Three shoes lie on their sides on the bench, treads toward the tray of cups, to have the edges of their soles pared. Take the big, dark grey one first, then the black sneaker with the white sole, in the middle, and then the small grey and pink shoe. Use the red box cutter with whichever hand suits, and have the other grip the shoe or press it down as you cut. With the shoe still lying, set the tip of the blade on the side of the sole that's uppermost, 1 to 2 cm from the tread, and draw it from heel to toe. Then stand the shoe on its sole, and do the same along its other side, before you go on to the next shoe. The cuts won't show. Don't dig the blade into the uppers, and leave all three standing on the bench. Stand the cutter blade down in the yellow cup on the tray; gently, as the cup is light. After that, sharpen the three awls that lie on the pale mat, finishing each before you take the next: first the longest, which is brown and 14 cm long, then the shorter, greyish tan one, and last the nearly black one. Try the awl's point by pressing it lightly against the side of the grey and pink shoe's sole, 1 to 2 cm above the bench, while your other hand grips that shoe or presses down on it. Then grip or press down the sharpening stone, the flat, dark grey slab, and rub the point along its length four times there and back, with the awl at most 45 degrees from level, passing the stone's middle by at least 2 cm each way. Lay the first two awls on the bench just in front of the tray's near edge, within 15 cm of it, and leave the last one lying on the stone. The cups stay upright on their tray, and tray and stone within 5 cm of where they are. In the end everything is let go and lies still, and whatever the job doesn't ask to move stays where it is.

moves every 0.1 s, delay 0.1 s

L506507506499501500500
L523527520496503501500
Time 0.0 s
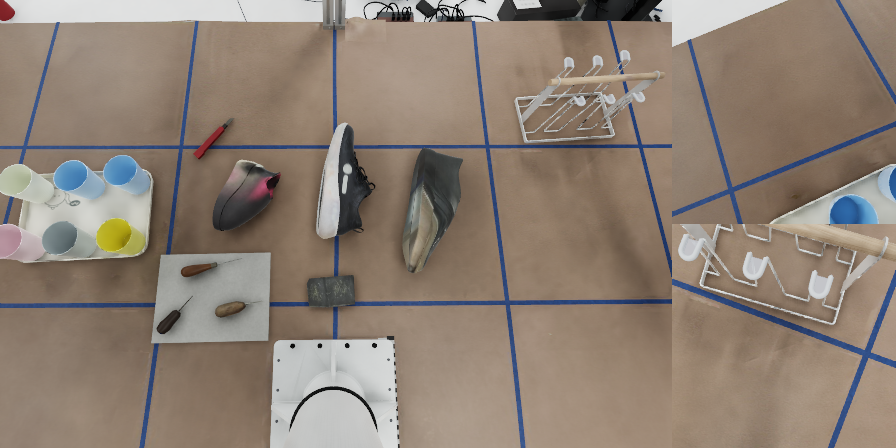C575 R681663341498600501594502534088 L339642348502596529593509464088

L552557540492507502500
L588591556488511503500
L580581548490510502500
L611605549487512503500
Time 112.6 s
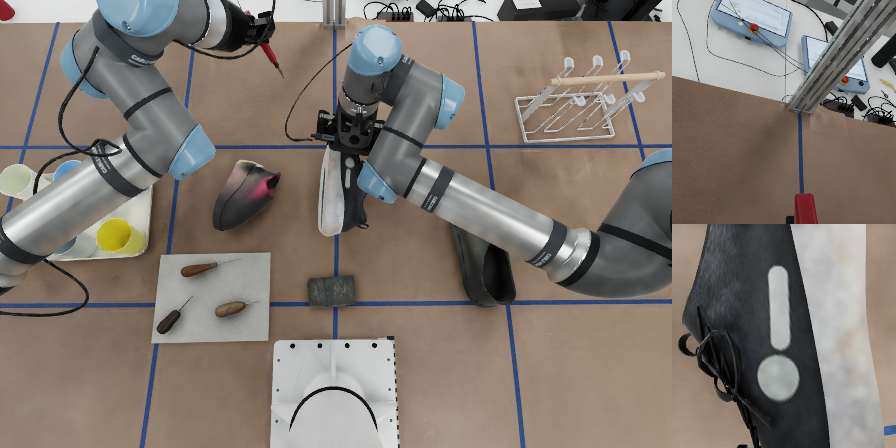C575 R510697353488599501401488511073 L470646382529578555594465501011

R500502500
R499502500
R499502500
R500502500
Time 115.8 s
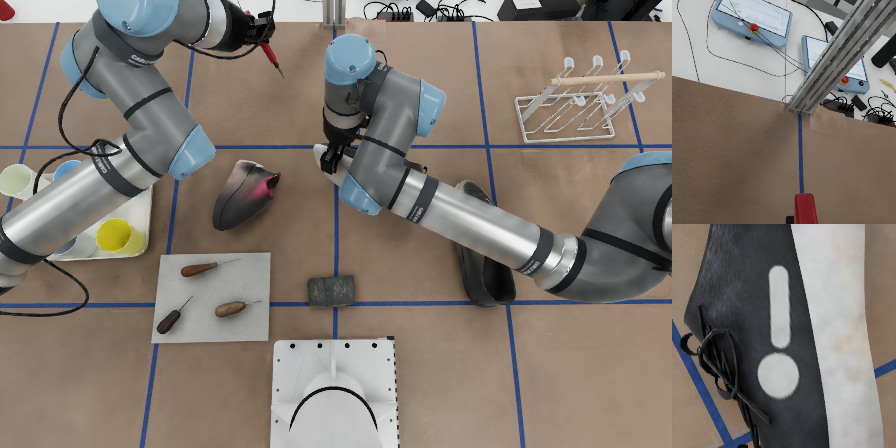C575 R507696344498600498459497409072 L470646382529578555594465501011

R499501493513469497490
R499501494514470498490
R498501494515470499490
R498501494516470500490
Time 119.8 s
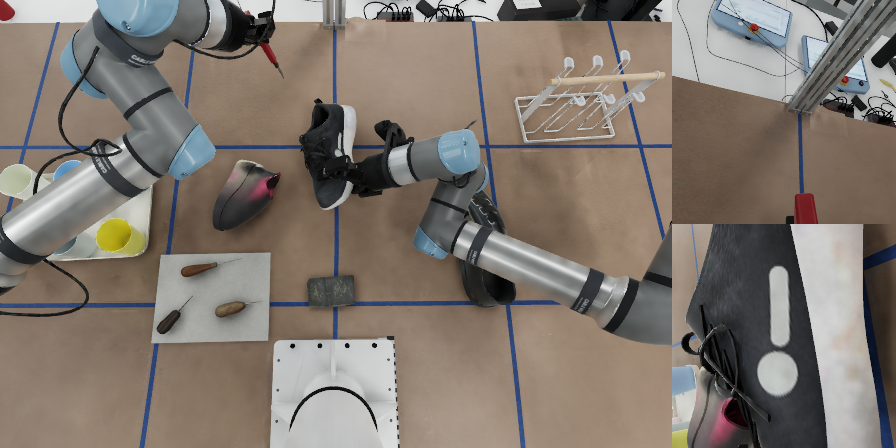C575 R500698329423564505563577486072 L470646382529578555594465501011

R501499501
R501499502
R501499502
R501499502
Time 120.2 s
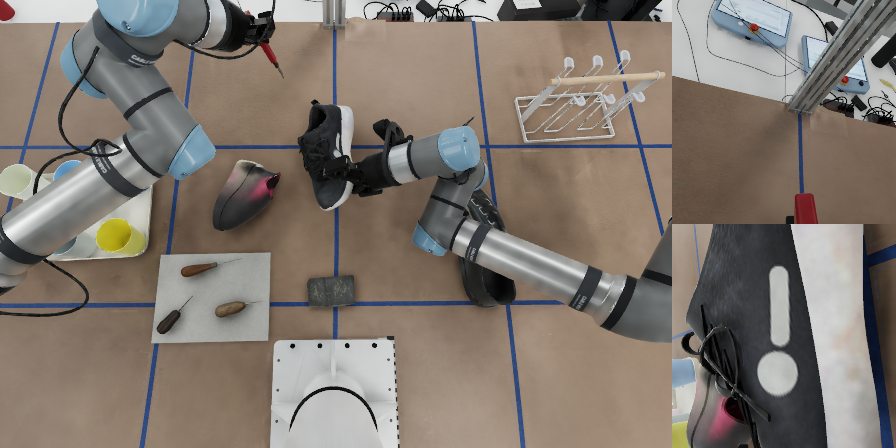C575 R500698329423564504563577487072 L470646382529578555594465501011

R501499502
hold
hold
hold
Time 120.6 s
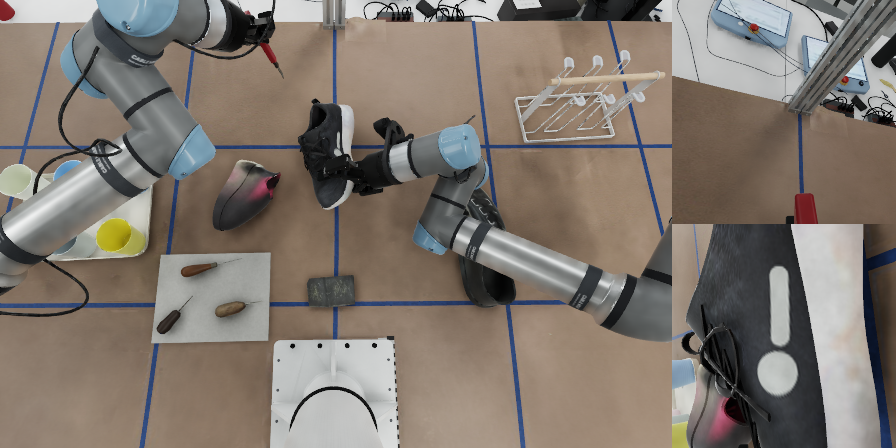C575 R500698329423564504563577487072 L470646382529578555594465501011

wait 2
R500504499502501501490
R500508498504501501490
R500510498504501501490
R501512497503501500490
R501511497502500500517
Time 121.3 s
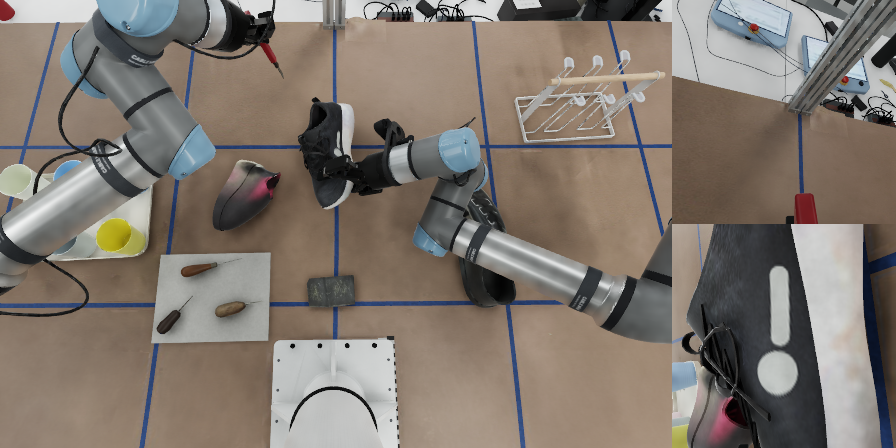C575 R500699329423563506562577489072 L470646382529578555594465501011

R501508498501500500517
R501506498500500500517
R501504498500500500517
R500503498500500500516
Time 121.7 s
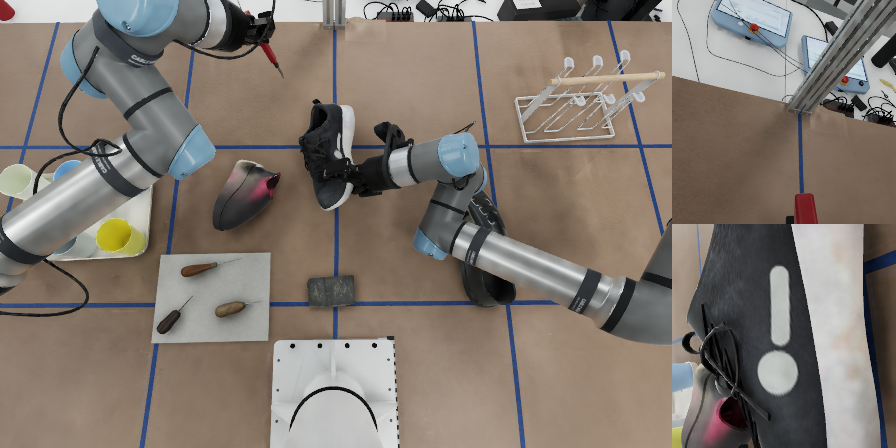C575 R500700329423563507562578490080 L470646382529578555594465501011

R500503498
R500503498
R501502498
R501502499
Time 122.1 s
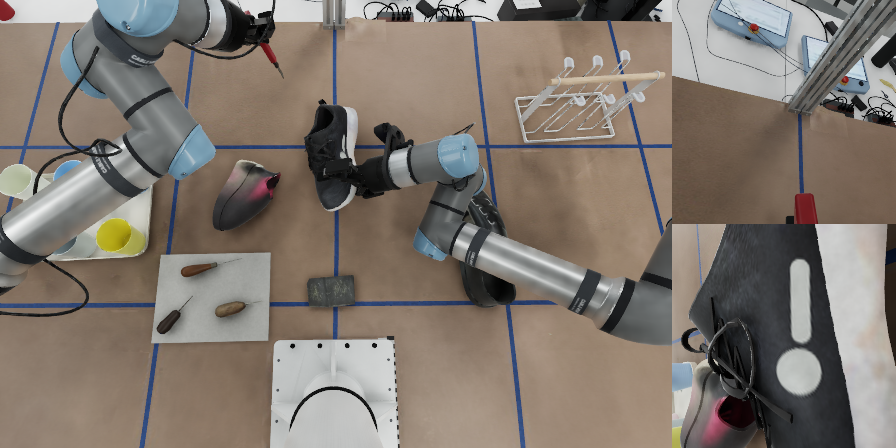C575 R500701329423563507562578490088 L470646382529578555594465501011

hold
hold
hold
R506502500500500497500
R511504499499500495500
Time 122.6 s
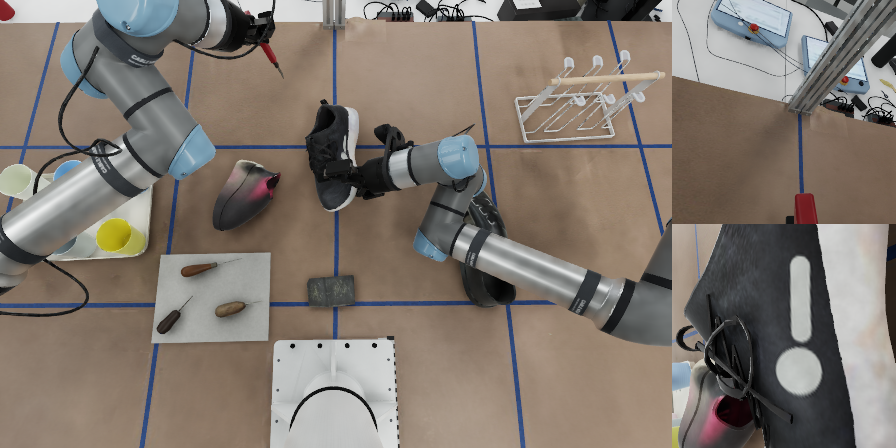C575 R500701329423563507562577489088 L470646382529578555594465501011

R516506498499500493500
R515505498499500493500
R518505499499500491500
R519505499499500490500
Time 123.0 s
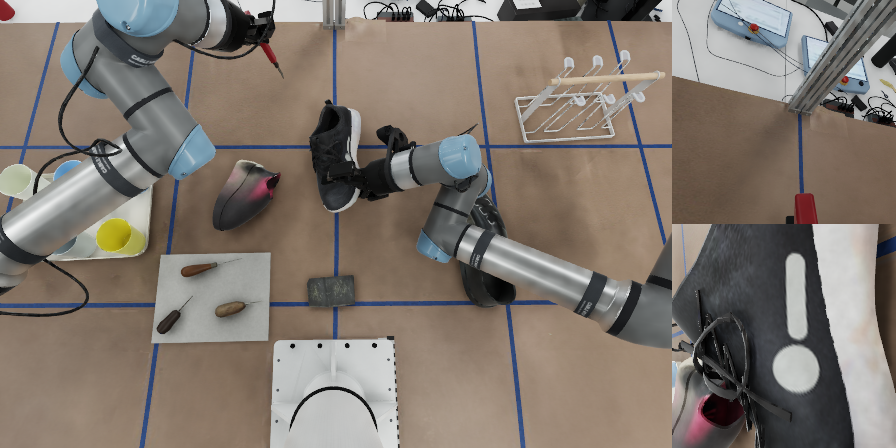C575 R503703328426567506566574489088 L470646382529578555594465501011

R520505499499500489500
R523504499499500489500
R524503499498500489500
R524502499499500490500
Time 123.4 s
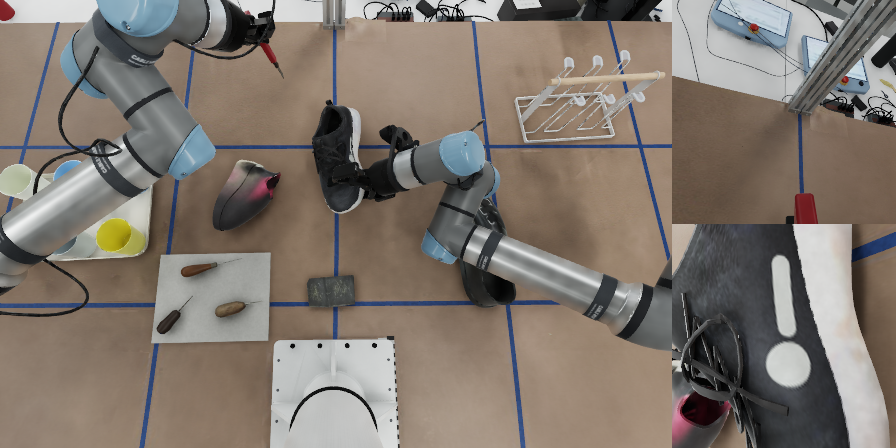C575 R508704327432573506572568489088 L470646382529578555594465501011

R524502499499500493500
R525501499499501495500
R523501499
R522496499
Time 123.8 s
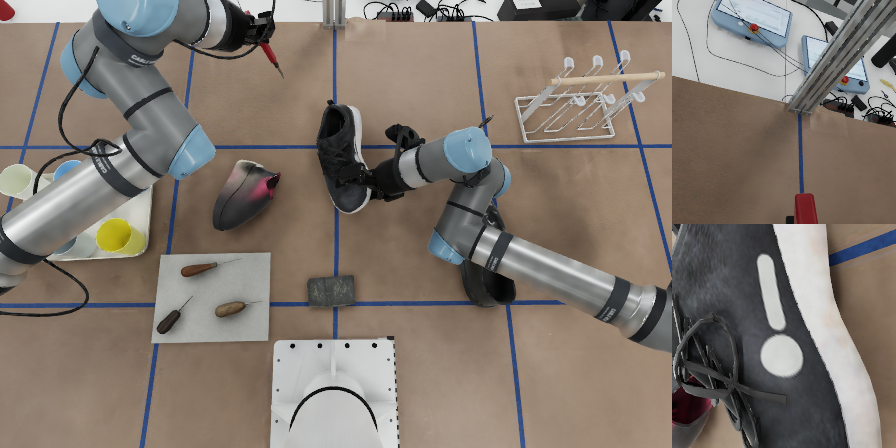C575 R514705327437577505577563488088 L470646382529578555594465501011

R520490499
R519467499
R518445499
R515429500
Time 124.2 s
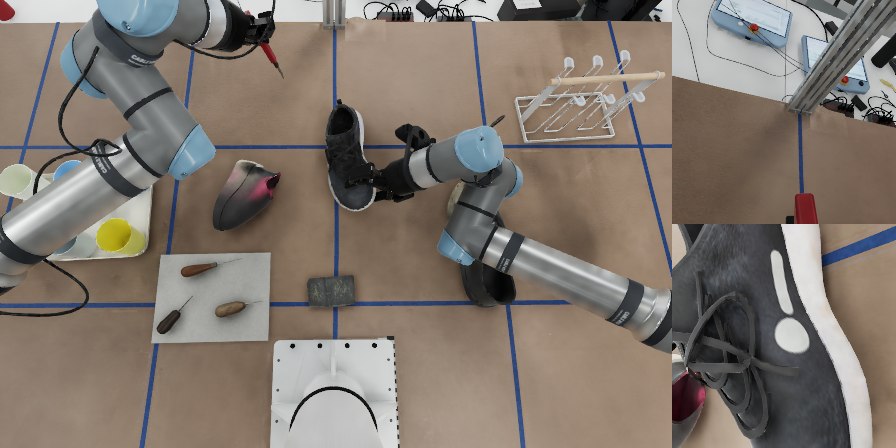C575 R518703326438578505577562487088 L470646382529578555594465501011

R513420500
R509431500496505499460
R506445500491511499460
R503459500487517498460
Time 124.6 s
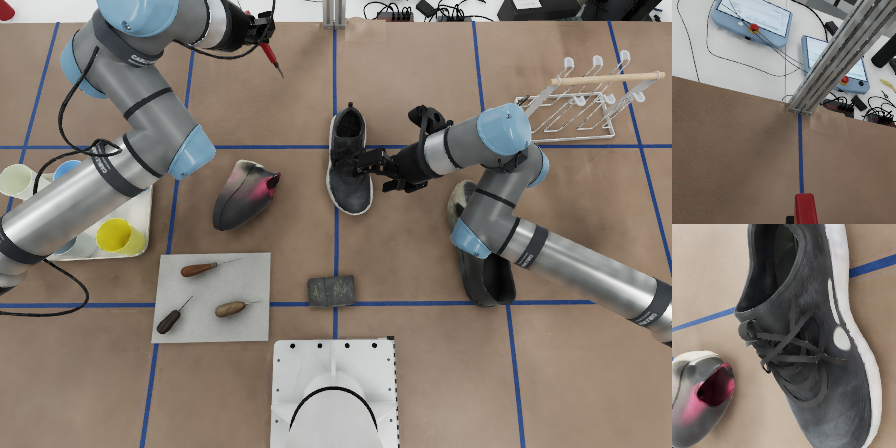C575 R522684326438578505577562485088 L470646382529578555594465501011

R502468500484521497490
R501473500482523497460
R501475501481524497460
R500480501485518498460
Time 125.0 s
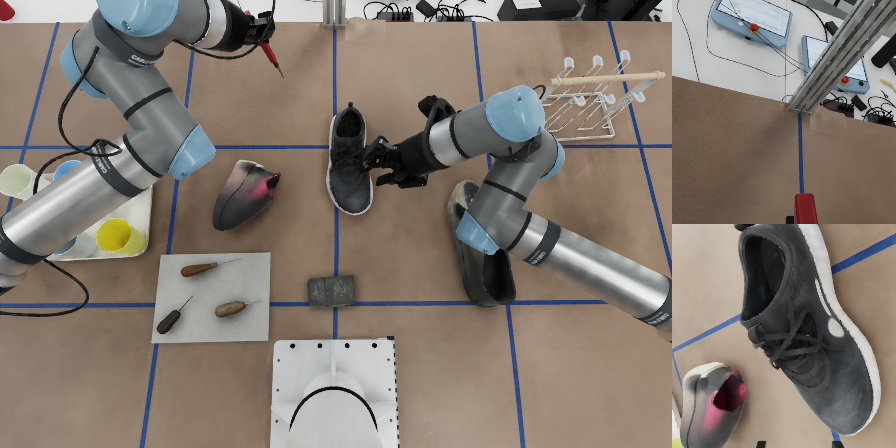C575 R522678326441580505575557466048 L470646382529578555594465501011

R499485501490513499460
R499490501495507499460
R499493501498504500473
R499495501499502500487
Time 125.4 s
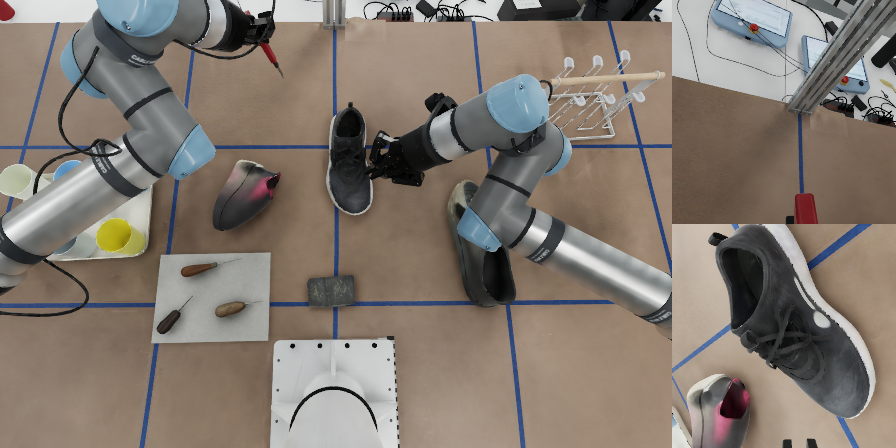C575 R522675326443582504570552451008 L470646382529578555594465501011

R499496501500501500492
R499497501
R499497501
R499498501
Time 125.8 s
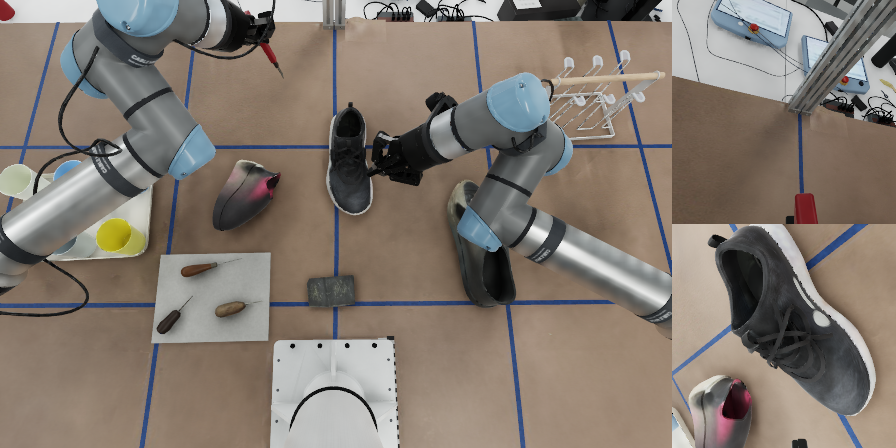C575 R522674326443582504570551450000 L470646382529578555594465501011

hold
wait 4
R494509515501504498500
R482524549503513491500
R472537580506522485500
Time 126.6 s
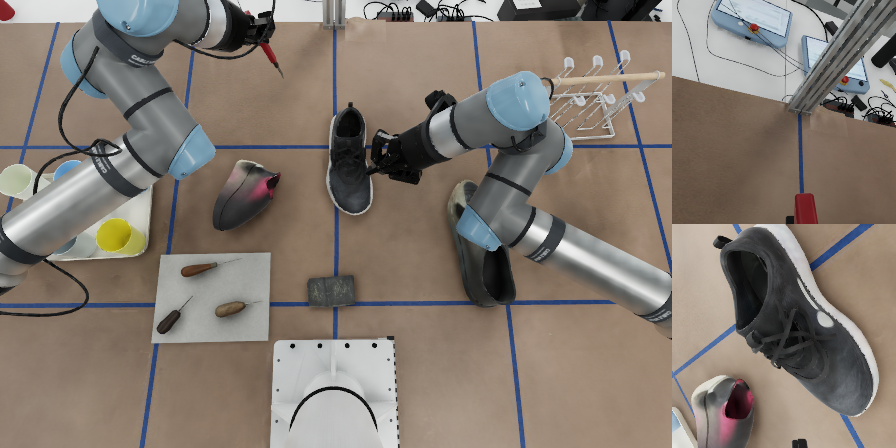C575 R521674328444582506570551450000 L470646382529578555594465501011

R470539586507524483500
R476530568506519487500
R485520544504513491500
R492511523503507495500
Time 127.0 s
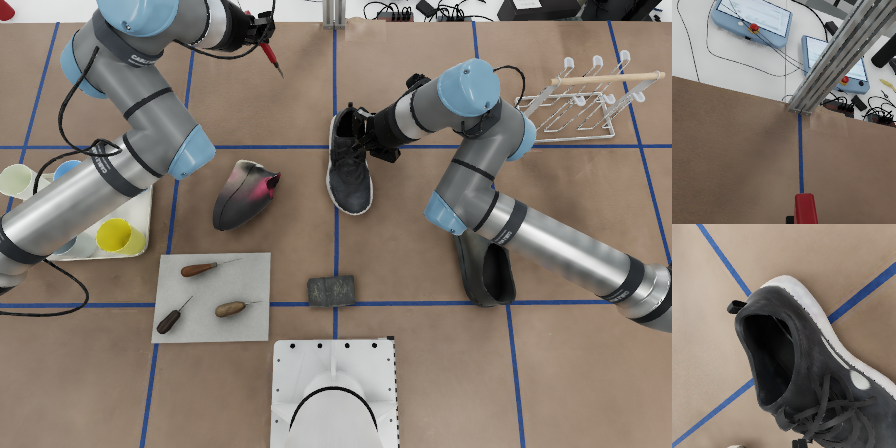C575 R515682346455587518566546441000 L470646382529578555594465501011

R496506510501504497500
R498504504
R499503501
R499502499
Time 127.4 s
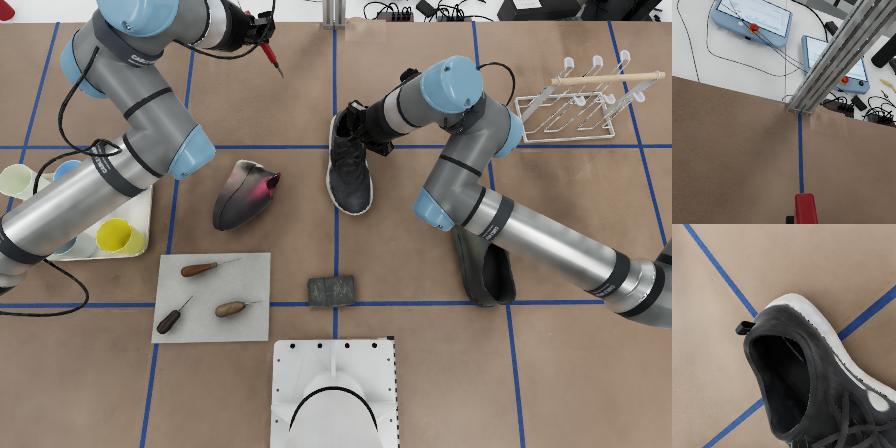C575 R514683350459588522565545439000 L470646382529578555594465501011

R500502499
R500501498
hold
hold
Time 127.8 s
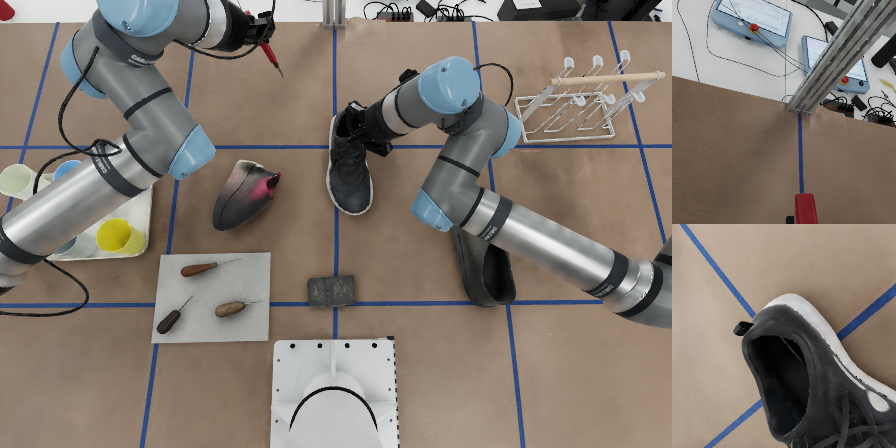C575 R514684350459589522565545438000 L470646382529578555594465501011

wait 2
R501502500
R500503500
R500505500
R500507500
R501508500
R501508501
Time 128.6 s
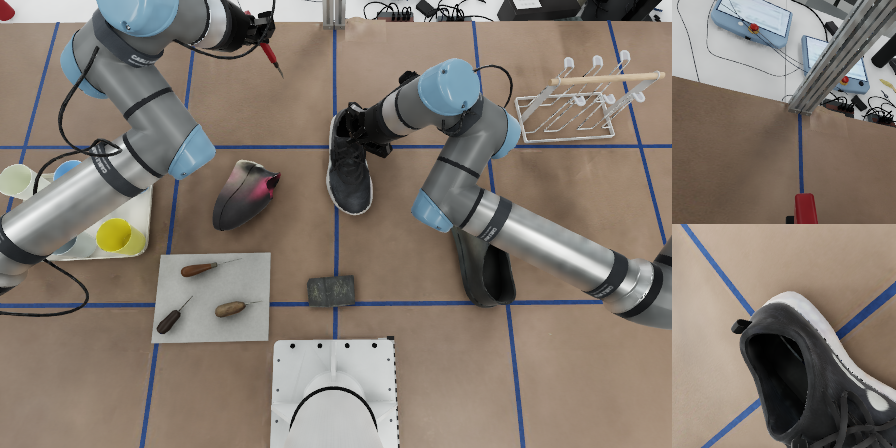C575 R513685350459589522565545439000 L470646382529578555594465501011

R501508501
R501507501
R501507501
R501506501
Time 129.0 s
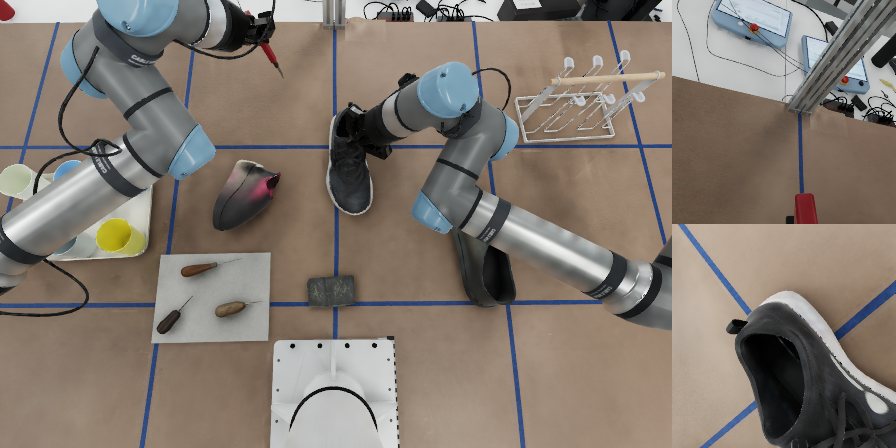C575 R513686349459589522565545439000 L470646382529578555594465501011

R501505501
R500505501
R500505501
R500505501
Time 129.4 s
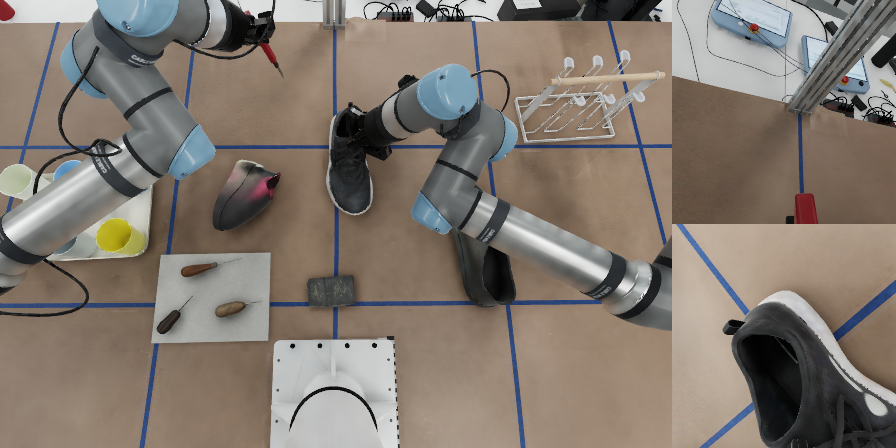C575 R514688349459589522565545439000 L470646382529578555594465501011

R500504501
R501504501
R501504501
R501505501
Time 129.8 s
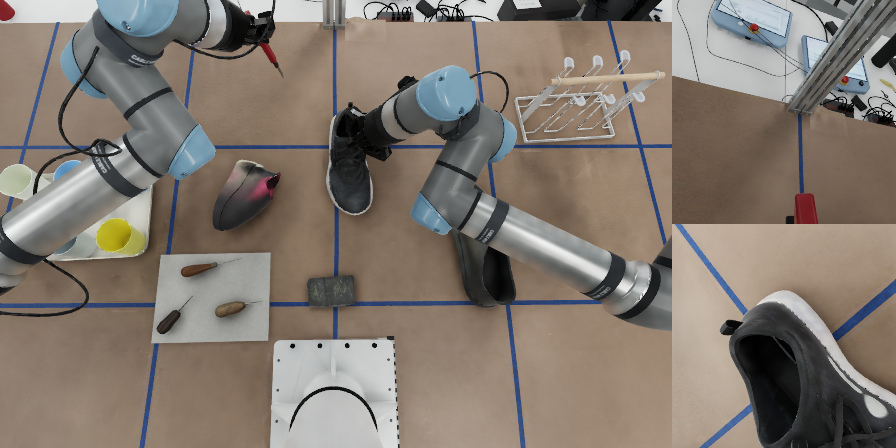C575 R513688349459589522565545439000 L470646382529578555594465501011

R502506500
R502505500
R502505500
R502505500
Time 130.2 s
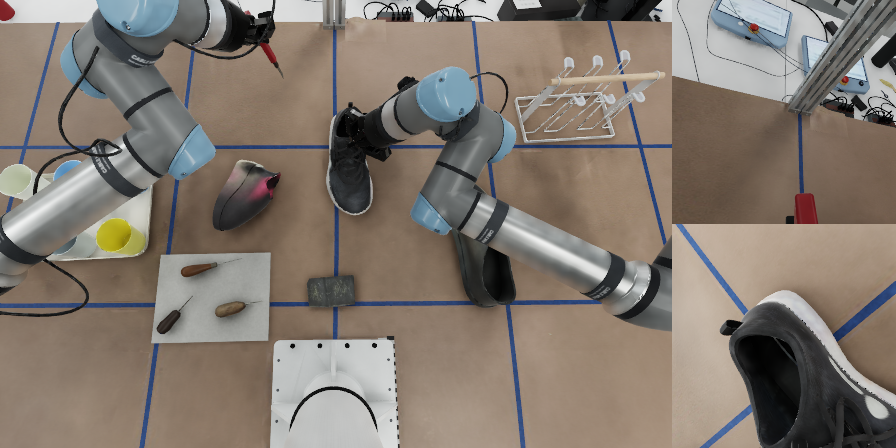C575 R513688350459588522565546439000 L470646382529578555594465501011

R502504500
R502504500
R502504500
R502504500
R502504500
R502504500
R502504500 L503506503500499499490
R502504500 L508523509502495497490
R502504500 L517547516505489493490
R502504500 L526573519508482488490
R502504500 L532595517511476483490
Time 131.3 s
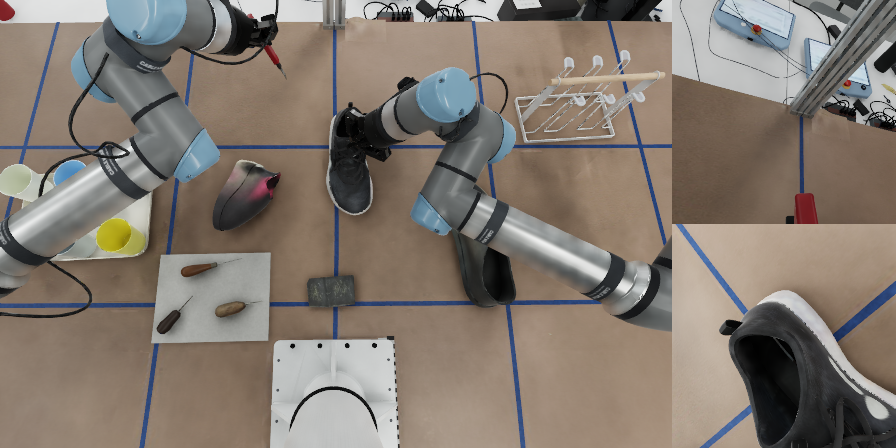C575 R513689350459588522565546439000 L471650385528577557593462505011

R502504500 L534609510512473478490
R502504500 L532614498513472475490
R502504500 L527608487513473473490
R502504500 L520594479511476475490
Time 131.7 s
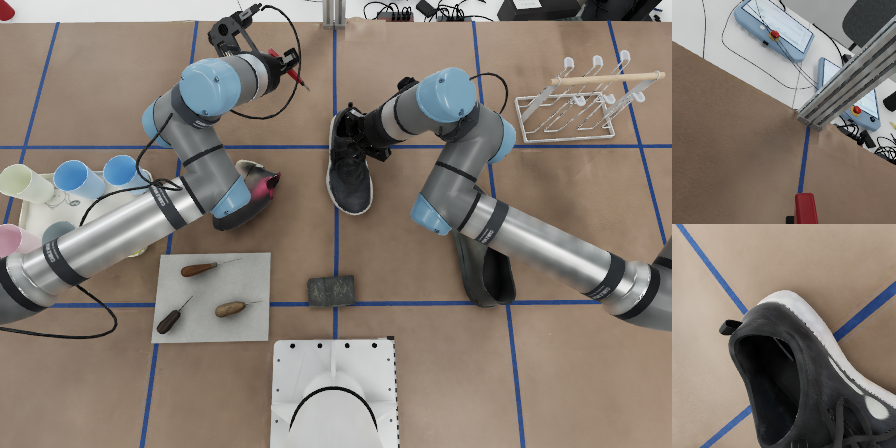C575 R513689350459588522565546439000 L479675388526566570583447519011

R502504500 L513571478509482479490
R502504500 L508547483506488486490
R502504500 L505527488504493491490
R502504500 L503514493502497496490
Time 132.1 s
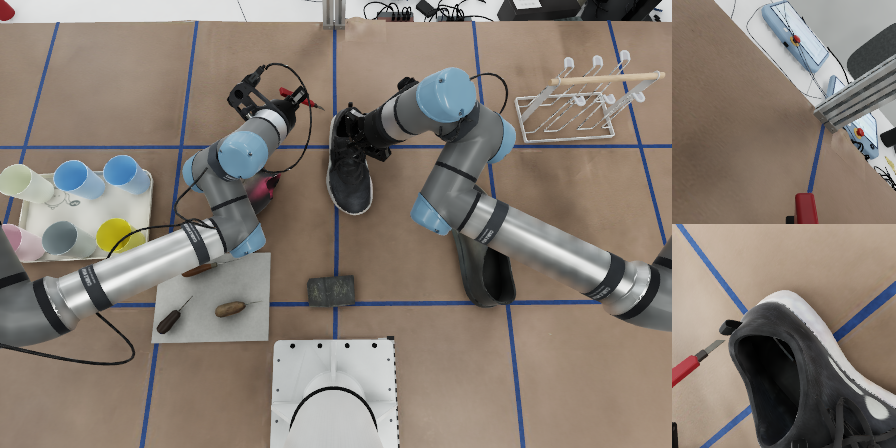C575 R513689350459588522565546439000 L483694384524555580567431527011

R502504500 L502507496
R502504500 L502503498
R502504500 L502502498
R502503500 L502501499
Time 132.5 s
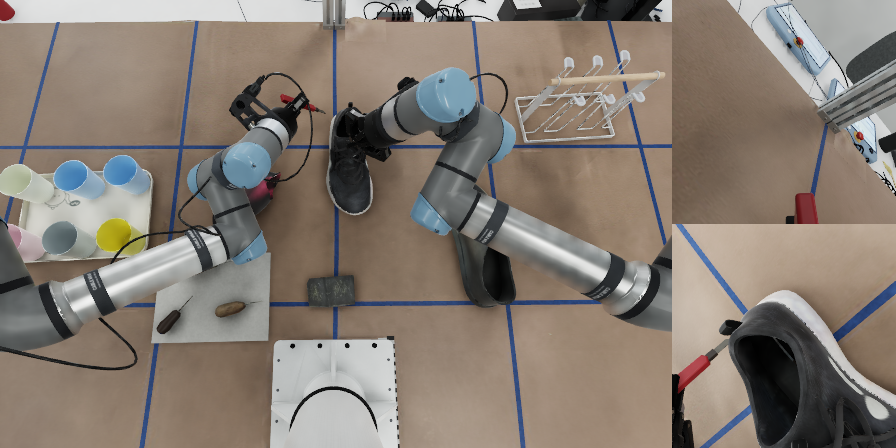C575 R513689350459588522565546439000 L483696383524554581566430527011

R502503500
R502503500
R502503500
R502503500
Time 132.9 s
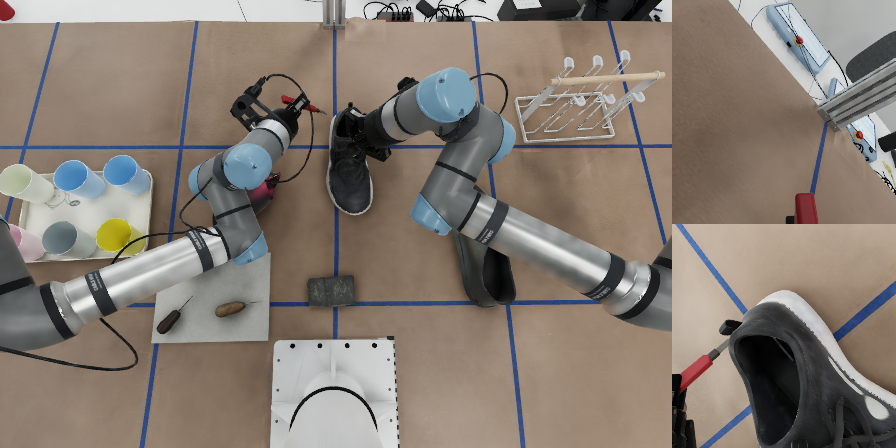C575 R513689350459588522565546439000 L483696383524554581566430527011

R502503500
R502503500 L504504499500499500490
R502503500 L508508498501498500490
R502503500 L508509498
R502503500 L508507493
R502503500 L507505488
R502503500 L507502483
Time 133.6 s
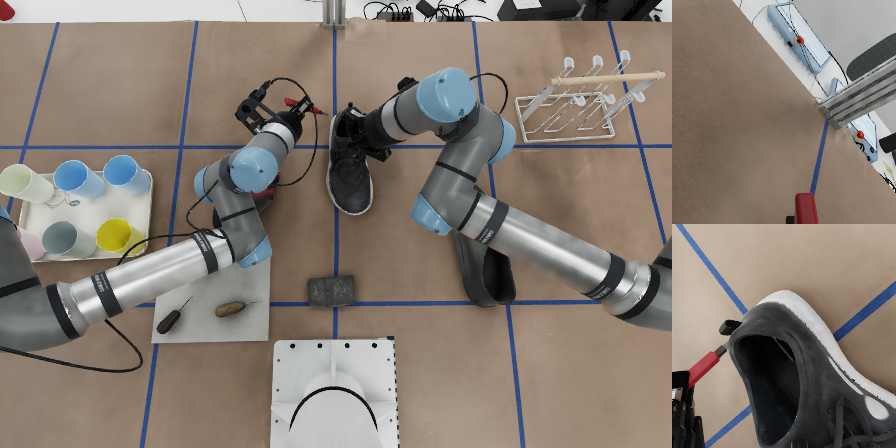C575 R513689350459588522565546439000 L485698382523553581566430528011

R502503500 L507501479
R502503500 L506501479
R502503500 L503501478499499500490
R502503500 L501501476497499499490
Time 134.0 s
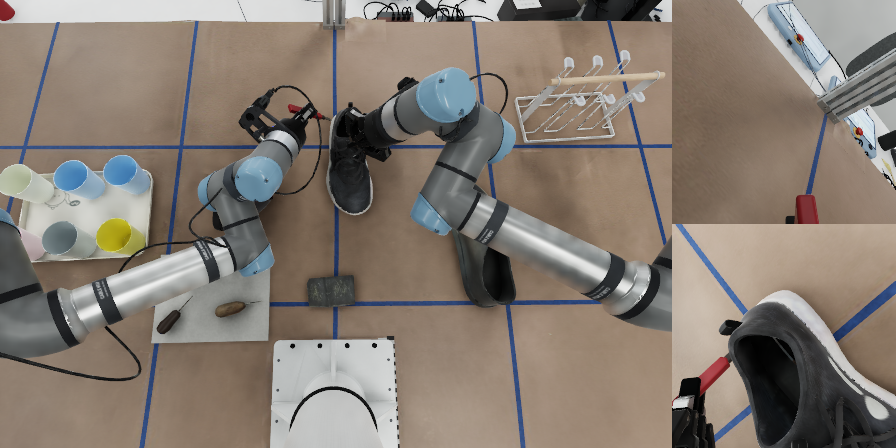C575 R513689350459588522565546439000 L487698378523553581565430528011

R502503500 L499501480497499499490
R502503500 L498501480496498498490
R502503500 L498501479495497498490
R502503500 L498501482496497498490
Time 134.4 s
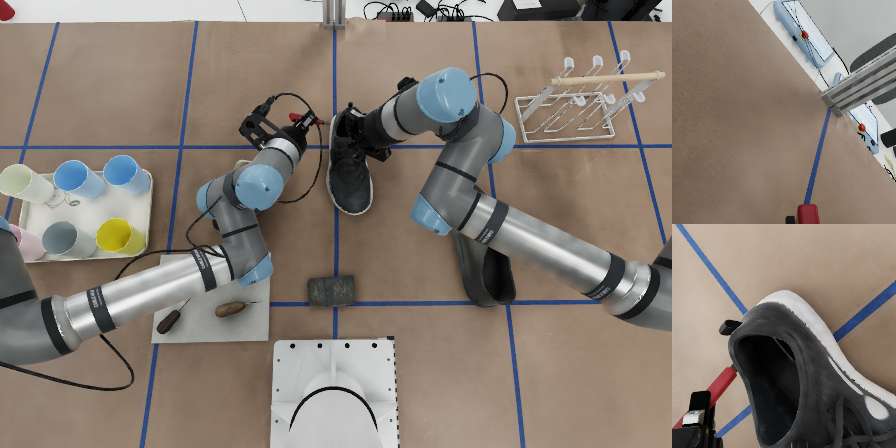C575 R513689350459588522565546439000 L487698373523555580565430530011

R502503500 L499501480496497498490
R502503500 L499501479495498497490
R502503500 L499501482496499498490
R502503500 L499501481496499498490
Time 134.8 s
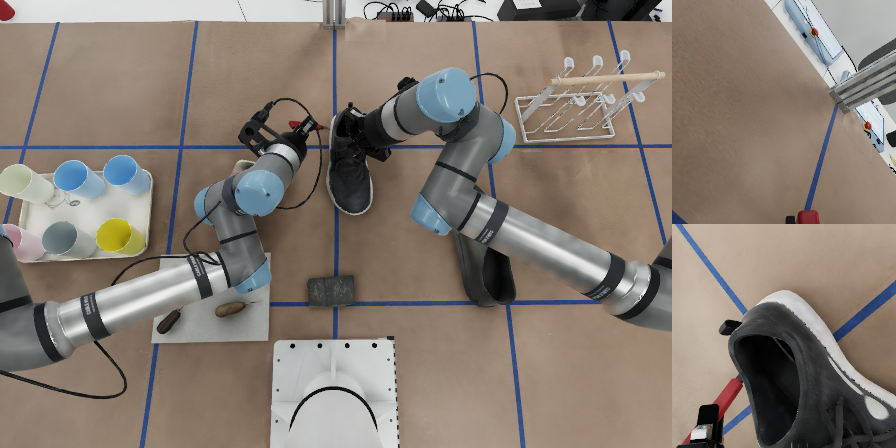C575 R513689350459588522565546439000 L487698368522558579562430534011

R502503500 L500501479495500497490
R502503500 L500501483496500498490
R502503500 L500501482496501497490
R502503500 L500501481495502497490
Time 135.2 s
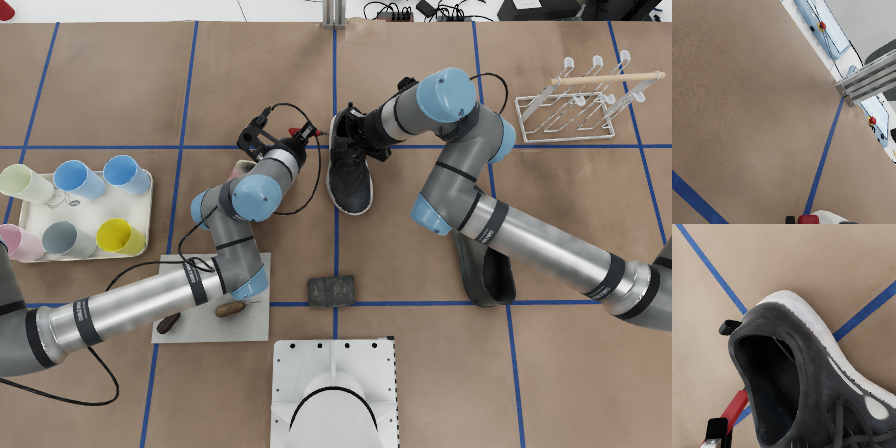C575 R513689350459588522565546439000 L487698364523560577561430537011

R502503500 L500501480495502497490
R502503500 L499501480495503497490
R502503500 L499501479495503497490
R502503500 L499501478495503497490
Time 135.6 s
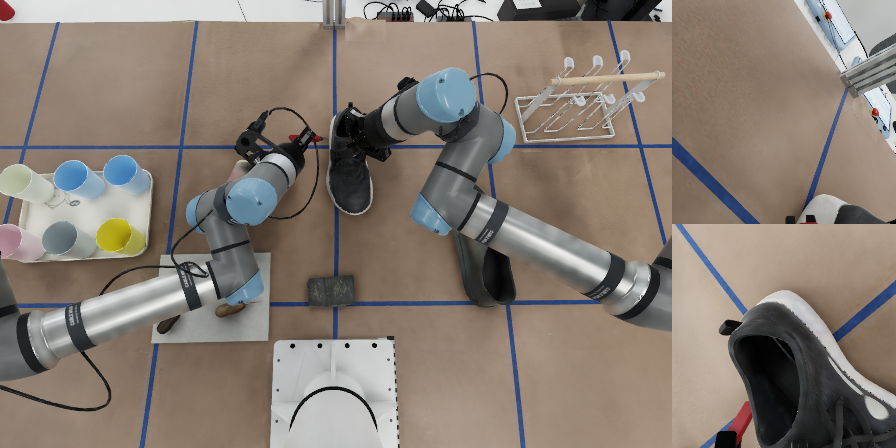C575 R513689350459588522565546439000 L488699359526562574560430538011

R502503500 L499501477495504497490
R502503500 L500501476494504496490
R502503500 L500501476494504496490
R502503500 L500501475494504496490
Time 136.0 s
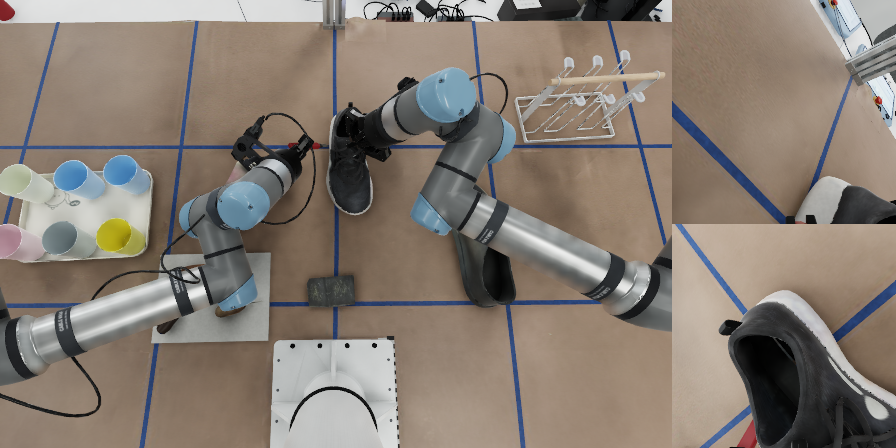C575 R513689350459588522565546439000 L488699354529564571559430539011

R502503500 L500501475494504496490
R502503500 L500501475494504496490
R502503500 L500501475494504496490
R502503500 L500501475494504496490
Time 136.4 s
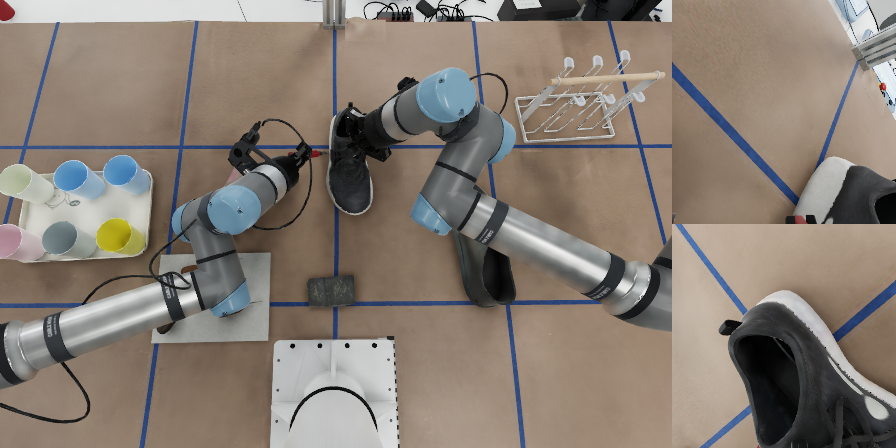C575 R513689350459588522565546439000 L488699348534567566558430541011

R502503500 L500501474494503496490
R502503500 L500501474494503495490
R502503500 L501501474494502495490
R502503500 L501501474494502495490
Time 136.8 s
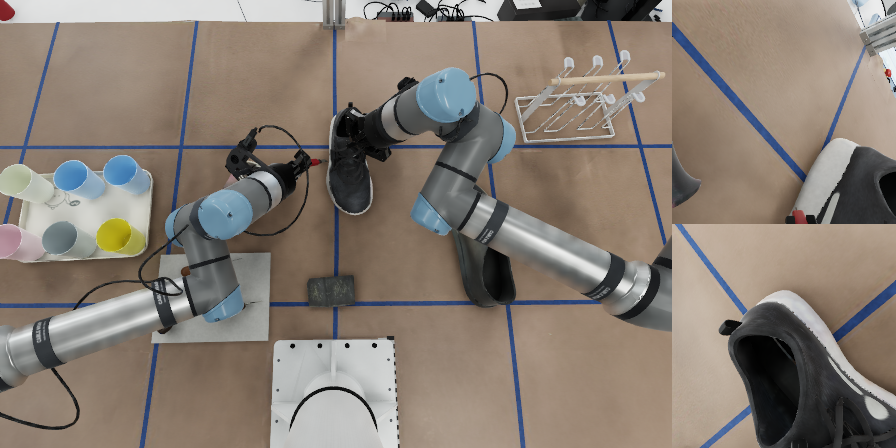C575 R513689350459588522565546439000 L488699343538569562557430543011

R502503500 L501500480496501497490
R502503500 L501500480496500497490
R502503500 L501500480496500497490
R502503500 L501501483497499497490
